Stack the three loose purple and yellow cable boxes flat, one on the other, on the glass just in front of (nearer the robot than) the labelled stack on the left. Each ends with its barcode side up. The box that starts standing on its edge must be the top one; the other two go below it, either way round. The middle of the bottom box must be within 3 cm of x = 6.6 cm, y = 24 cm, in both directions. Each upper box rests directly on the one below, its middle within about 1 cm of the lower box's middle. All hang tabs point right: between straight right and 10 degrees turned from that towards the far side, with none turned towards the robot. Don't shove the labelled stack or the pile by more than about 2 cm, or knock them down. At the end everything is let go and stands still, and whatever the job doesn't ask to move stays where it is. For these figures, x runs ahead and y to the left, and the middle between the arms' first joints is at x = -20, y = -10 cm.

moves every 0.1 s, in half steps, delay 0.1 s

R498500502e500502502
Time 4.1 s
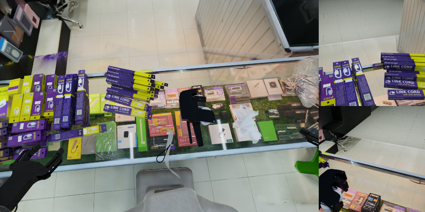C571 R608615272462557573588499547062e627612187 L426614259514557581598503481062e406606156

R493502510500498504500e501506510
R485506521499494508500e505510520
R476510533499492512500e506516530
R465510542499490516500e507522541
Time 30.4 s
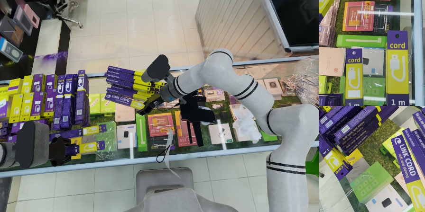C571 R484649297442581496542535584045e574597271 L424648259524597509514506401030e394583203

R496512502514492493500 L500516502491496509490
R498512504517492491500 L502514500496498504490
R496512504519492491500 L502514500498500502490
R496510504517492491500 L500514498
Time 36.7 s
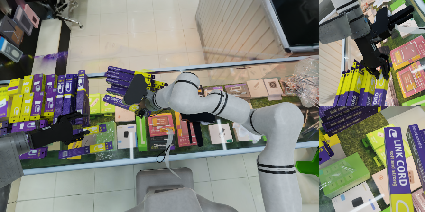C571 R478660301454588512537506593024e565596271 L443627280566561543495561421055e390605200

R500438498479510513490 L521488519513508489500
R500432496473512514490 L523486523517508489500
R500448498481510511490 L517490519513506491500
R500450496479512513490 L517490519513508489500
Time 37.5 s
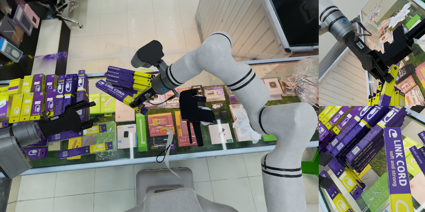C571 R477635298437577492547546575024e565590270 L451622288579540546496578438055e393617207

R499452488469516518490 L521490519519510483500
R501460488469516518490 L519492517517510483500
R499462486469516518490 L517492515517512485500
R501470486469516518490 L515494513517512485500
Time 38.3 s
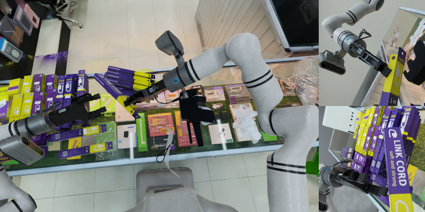C571 R475620291416550479542584533024e576598271 L456619293592511539505593463055e399630217

R501488488469516518490 L502500500
R500496494481510511490 L502498500
R500494494483508511490
R499492492475512514490
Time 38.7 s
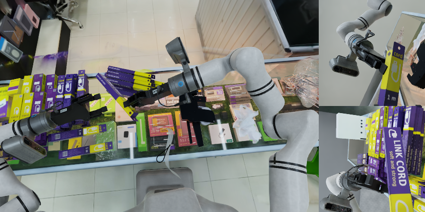C571 R475617289410537479535593513024e583606269 L457619293592508537507593465055e401631219

R501498492481510511490
R500498494479510513490
R499492492473514518490
R498498494469516520490
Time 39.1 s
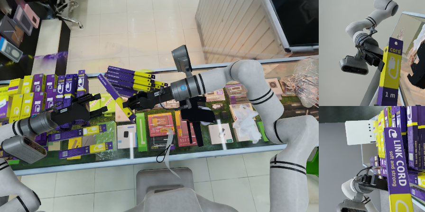C571 R475616287405525481526596495024e588613267 L457619293592507537507593465055e401632219

R500498494467516520490
R500500496467516518490
R500500498469516518490
R500500500481508513490
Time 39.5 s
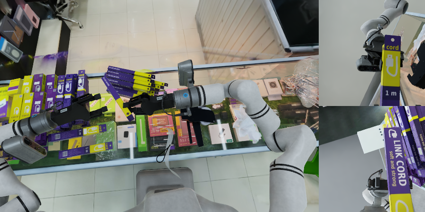C571 R475615286401508488511595471024e594624262 L457619293592507537507593465055e401632219

R502502500494502504490
hold
hold
hold
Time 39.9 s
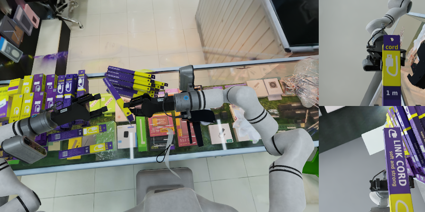C571 R475615286401505490508593465024e595627260 L457619293592507537507593465055e401632219

hold
L521502509
L545504519
L553506519502502500493
L547504517502502500493
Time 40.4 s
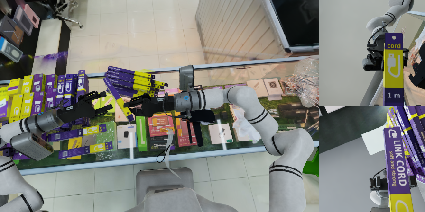C571 R475615286401505490508593465024e595627260 L462619296592507538507593465054e402633220

L529502510500500500487
L518500505500500500490
L508502502500500500472
L502502502500500500477
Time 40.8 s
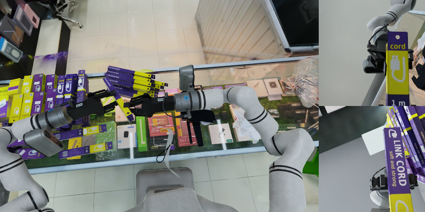C571 R475615286401505490508593465024e595627260 L467620298592507538507593465037e404635221

L502502500500500500486
L500502500500500502489
L500500500500502502489
L500500500500502500489
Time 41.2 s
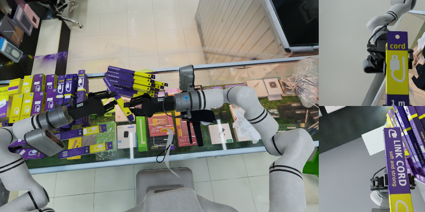C571 R475615286401505491508593465024e595627260 L468620298592507538507593465030e404636221

R500500500500500500523
R500500500500500500523
R500500500500500500516
hold
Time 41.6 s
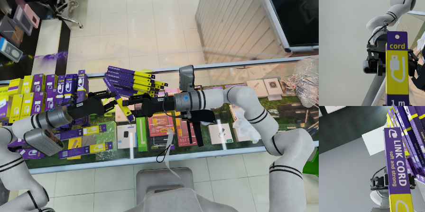C571 R475615286401505491508593465044e595627260 L467620298593507537507593465030e404635221

hold
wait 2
R514500501 L490500495
R530498502 L479500491
R528500504512494495500 L477500491487492509490
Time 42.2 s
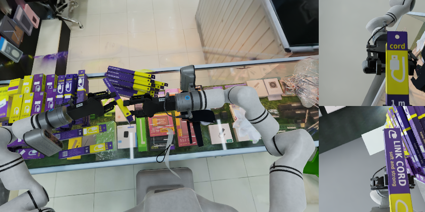C571 R476615286401505490508593465045e596627260 L467620297593507537507593465030e403634221

R518502501527486488500 L482502493475484518490
R516500503531484484500 L481502485474482524490
R518500503531484484500 L473504478472482524490
R521508509531484484500 L464506472472482524490
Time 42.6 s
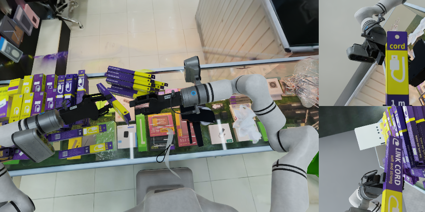C571 R481616287403515483518597483045e595621263 L463620295587523543502586449030e398628215

R521512511531484484500 L458506469474484526490
R517516513531486484500 L454506463472484526490
R515520513531484484500 L451506457472482524490
R513526517531484484500 L447512453472484524490
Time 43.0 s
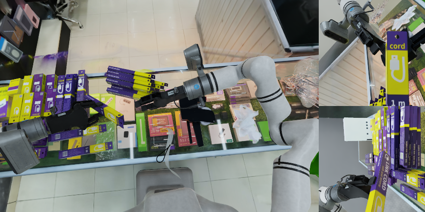C571 R485619289408531478530595508045e591612266 L455621288577545546497573432030e392614208

R511528519529484484500 L443516450470484524490
R507530518529484484500 L443516452470482524490
R503530518529486486500 L443520452470482524490
R499518508517492491500 L464514470483490515490e501468490
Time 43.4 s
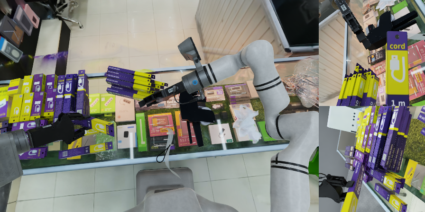C571 R488626293415546476538587532045e584605269 L444624278563566542496556417030e391601202

R499520510517490491500 L464516472483490513490e502474492
R501530516525486488500 L454526461475486516490
R497520510517490489500 L466520472481490515490
R495520510519490489500 L468524474481488515490
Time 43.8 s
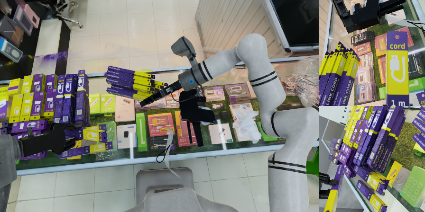C571 R488631296420556477541578547045e579601270 L437628271553577536498543410030e391594199

R497530516527486488500 L460536465475484518490
R497520510517490491500 L470528474483490515490
R495518510517490491500 L473532476483490515490
R495528516527486488500 L468548470475486518490
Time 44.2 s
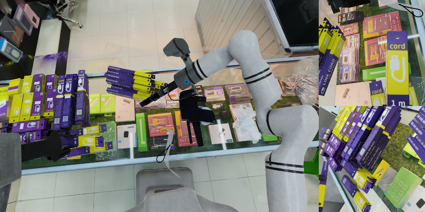C571 R488636299426565480542567561045e574598271 L431634266542586528502530405030e392588198

R493534516531484484500 L466558470471484522490
R493530516529486484500 L475554478473486522490
R493516510517490491500 L487528491485494515490
R496514508516490493500 L494522500487494513490
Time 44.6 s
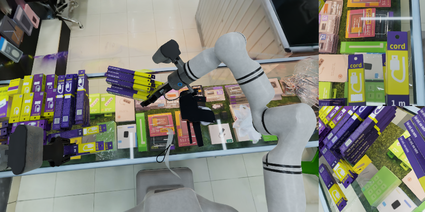C571 R487642302435575487542549576045e570596271 L425645260528595514510511401030e394584201

R497520510521490489500 L494534498481488515490
R495518510521490491500 L498528502485494513490
R493516512523488489500 L504518504494500508490
R495518512523488487500 L504516504
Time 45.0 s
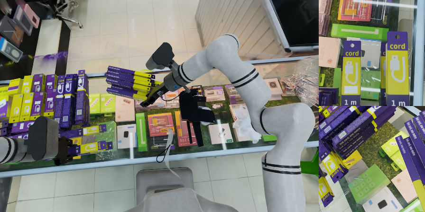C571 R487646304441581493539536585045e569595271 L424651259519598504516501401030e394582207

R494512506519490491500 L502514502498500502490
R496510506519490491500 L500508500
R498510508519490491500
R498508508519490491500
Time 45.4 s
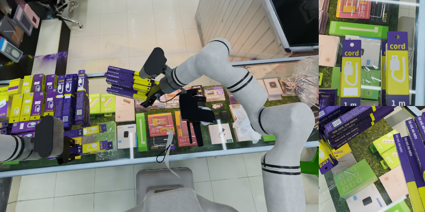C571 R486649306448585501535521591045e568594271 L424653259517598503516500401030e394583209

R498506506514492495500
R496504506519490491500
R499508508525488488500
R496504504519490491500
